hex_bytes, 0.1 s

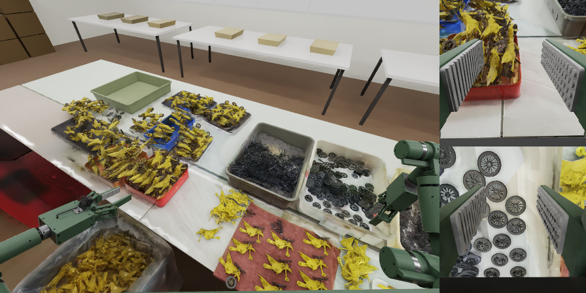R 619 701 367, 0 100 0, -53 0 -85, 47. L -339 585 384, 46 41 78, 86 0 -51, 51. Base. Camera 834, 1 67 74, 100 -1 0

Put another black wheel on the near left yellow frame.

8957458C880180589F725800800800800800800622800800800
